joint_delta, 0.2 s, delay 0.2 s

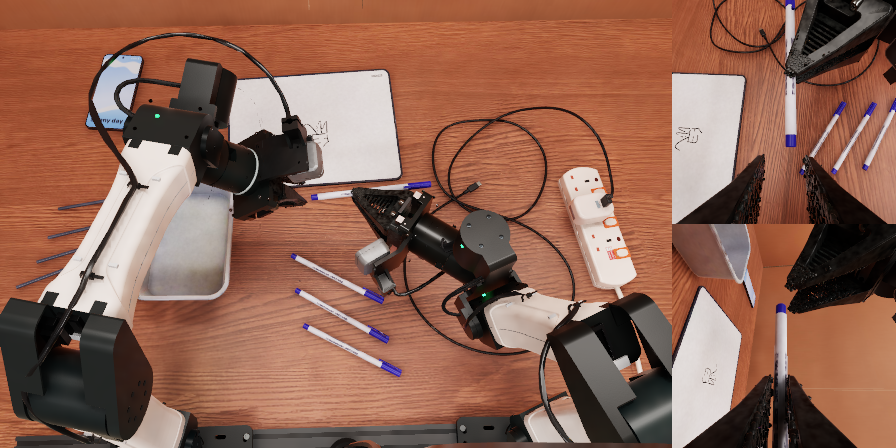R joints 24 91 22 65 -31 -89, 321 -17 176, 59 80 -6, 7 2 100, 8. L joints -13 98 82 -60 38 69, 327 68 190, 5 -65 -76, -100 -6 -1, 24. Camera 7 24 905, 35 -1 -93, -3 -100 0

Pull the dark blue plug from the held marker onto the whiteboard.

R500500500500500500492 L481505483522499471499
